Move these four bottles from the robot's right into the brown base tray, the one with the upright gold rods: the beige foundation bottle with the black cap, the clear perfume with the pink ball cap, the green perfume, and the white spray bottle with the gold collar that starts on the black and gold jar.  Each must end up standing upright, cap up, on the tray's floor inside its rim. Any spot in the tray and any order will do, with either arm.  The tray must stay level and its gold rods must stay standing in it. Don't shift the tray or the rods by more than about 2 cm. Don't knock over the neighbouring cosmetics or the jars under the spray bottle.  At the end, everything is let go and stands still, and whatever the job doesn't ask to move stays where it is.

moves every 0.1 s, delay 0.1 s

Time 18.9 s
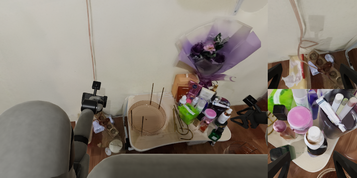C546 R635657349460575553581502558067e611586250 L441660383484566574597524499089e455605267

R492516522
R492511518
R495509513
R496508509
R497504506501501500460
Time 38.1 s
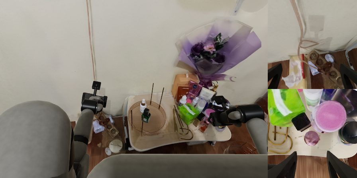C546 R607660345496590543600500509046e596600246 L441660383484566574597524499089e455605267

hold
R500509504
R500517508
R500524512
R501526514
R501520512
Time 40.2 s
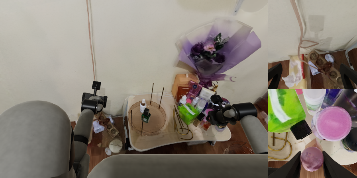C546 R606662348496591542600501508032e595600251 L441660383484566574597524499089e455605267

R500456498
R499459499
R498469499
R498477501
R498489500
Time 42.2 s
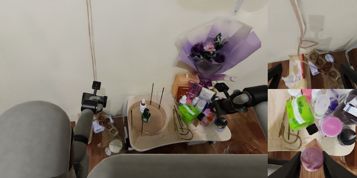C546 R599642348492591540599501516032e600596252 L441660383484566574597524499089e455605267

R446496519502484499490
R448496519501484499490
R447498520501484499490e503485530
R450500521501485499490e501484532
R449504519501487499490
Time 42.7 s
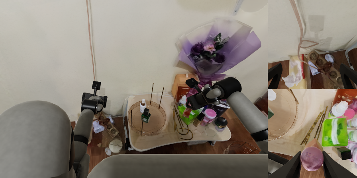C546 R570642357481591537590501544032e600592264 L441660383484566574597524499089e455605267

R448506521501490500490
R444512521501495501490
R445515521
R452525517
R458533513
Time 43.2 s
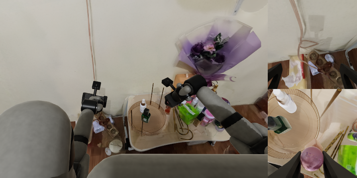C546 R545649366478591535584500554032e589592277 L441660383484566574597524499089e455605267

R477538507
R488539503
R494529501
R495519499
R494513499
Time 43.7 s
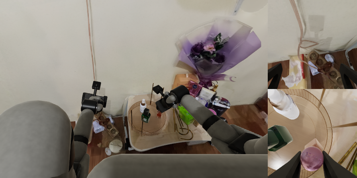C546 R539666369479591536585499553032e579595281 L441660383484566574597524499089e455605267

R493512499
R495509498500499501520
R496505498500499500520
R495502498500499500515
R495502498
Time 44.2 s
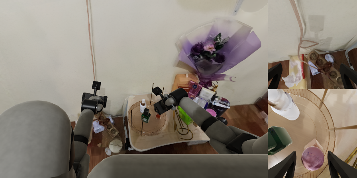C546 R538668369478590537585499553050e578595281 L441660383484566574597524499089e455605267

R496502498
R496502498
R497502498
R498501499
hold
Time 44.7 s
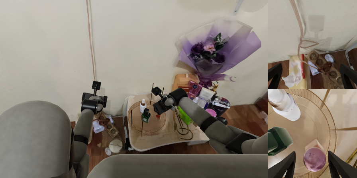C546 R537668369478590537584499554050e578595281 L441660383484566574597524499089e455605267

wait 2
R502491496
R504480494
R510474486499498500500
R517474478499496499500
R525489470499488499500
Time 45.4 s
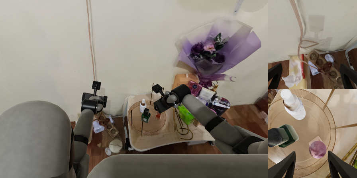C546 R537659366476590536582500557050e583594278 L441660383484566574597524499089e455605267

R528503465499482499500
R534509470499480498500
R536506479499481498500
R533500491501481495500
R530497497502480493500
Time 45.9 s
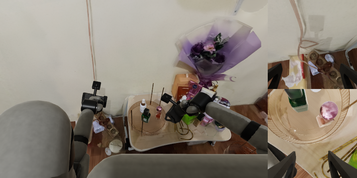C546 R549660351467591524560501580050e603582271 L441660383484566574597524499089e455605267

R529497500501480492500
R533499501500481492500
R538499504500481491500
R538498506501481492500
R535496508501481492500
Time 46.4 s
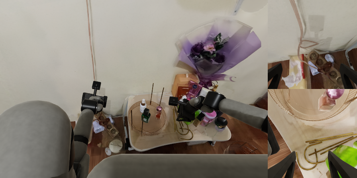C546 R562659350470595513526495596050e609570274 L441660383484566574597524499089e455605267

R535497508500481492500
R533497508500480492500
R533497508501480492500
R533497508500481493496
R533497508500481493500
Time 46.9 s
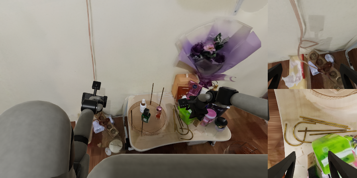C546 R578659353480598504488494599050e611564276 L441660383484566574597524499089e455605267

R532496510501481493500
R527495510501480493500
R527496510501480493500
R528497510500480494500
R524497509500483494500
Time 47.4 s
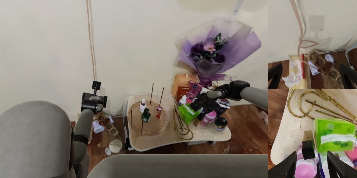C546 R594658356493600499452498588047e609562280 L441660383484566574597524499089e455605267

R520497508501486495500
R508497506501492498500
R502498504
R499499503
R500499502
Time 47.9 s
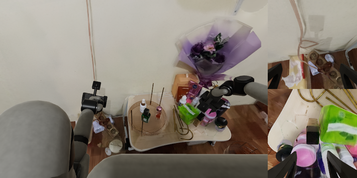C546 R601657358500600498439501579047e606562284 L441660383484566574597524499089e455605267

hold
R500499502
hold
R499509502501502501500
R498519502
R497528500500502500500
R494535495
R493529495
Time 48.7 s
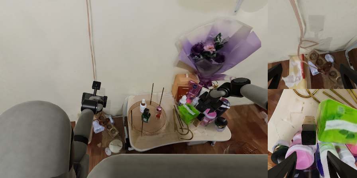C546 R602662361500600500441500581047e603566286 L441660383484566574597524499089e455605267

R494521497
R496515499
R497513499
R497508499500500501469
R498504499499500501469
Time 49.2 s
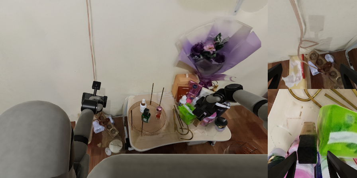C546 R600671360500600500441500581040e598571288 L441660383484566574597524499089e455605267

R499503498499500501483
R499503498499500500489
R499503498500500500489
R499502498500500500489
R500494495
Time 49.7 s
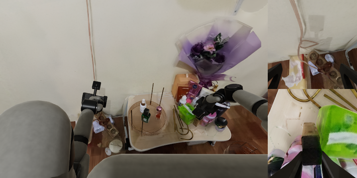C546 R600671360499600500441500581028e598570288 L441660383484566574597524499089e455605267

R499485493
R503470495
R508461495
R509455499
R508453501
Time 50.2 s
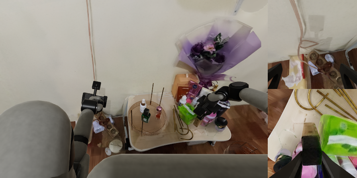C546 R598661356498600498441500580028e606564282 L441660383484566574597524499089e455605267

R506464501
R504475500
R503489499
R501496499
R500498501
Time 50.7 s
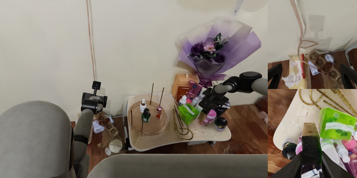C546 R599648356499600499441500581028e612555279 L441660383484566574597524499089e455605267

R500498501
R500498501
R500498501
R500498501
hold
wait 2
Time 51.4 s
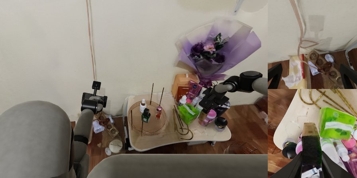C546 R599647356499600499441500581028e612554278 L441660383484566574597524499089e455605267

hold
R491501493500504500490
R481501487500509500490
R473502481500511500490
R473502479500513500490
R476502479499512500490
R476503479499512500490
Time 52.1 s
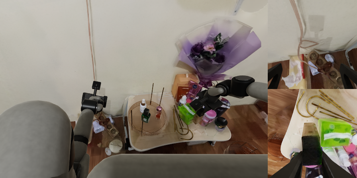C546 R588646349499600500457500590028e615551274 L441660383484566574597524499089e455605267

R474502480500512500490
R473502481500511501490
R472502481500512501490
R472502481501513500490
R472503481501511501490
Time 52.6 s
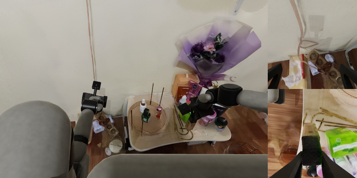C546 R575646339500600500479500598028e616551272 L441660383484566574597524499089e455605267

R471503481500511501490
R468502481500513501490
R466502483500511502490
R466502482500511502490
R468502482501513501490
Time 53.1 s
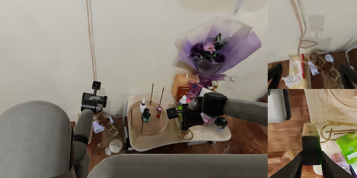C546 R562646329500600500502500600028e613557273 L441660383484566574597524499089e455605267

R468502483501511501490
R465503487500513501490
R463502491500516501490
R463501497501517502490
R469501503501517503490
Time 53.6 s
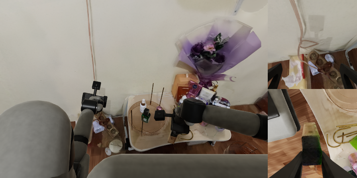C546 R548647322501600500528500596028e606569277 L441660383484566574597524499089e455605267

R478501511501517502490
R483503514500518500490
R488499523501521499490e477509521
R486495531502524500490e470513514
R485496535501524501490e464512508
